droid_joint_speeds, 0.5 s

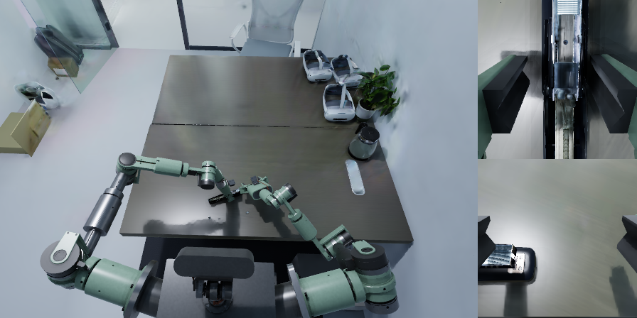R joints 128 -88 -112 -97 9 81 18, 546 -92 53, 67 26 -70, 42 -90 7, 75. L joints 6 82 8 -79 -80 56 -24, 489 13 19, 11 -23 -97, -90 -43 0, 43. Camera -124 -50 1249, 56 2 -83, 4 -100 1

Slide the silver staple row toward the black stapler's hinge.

[-0.02, 0.00, -0.01, 0.01, -0.01, -0.02, 0.01, 0.00, 0.00, 0.00, 0.00, 0.00, 0.00, 0.00, 0.00, 0.66]
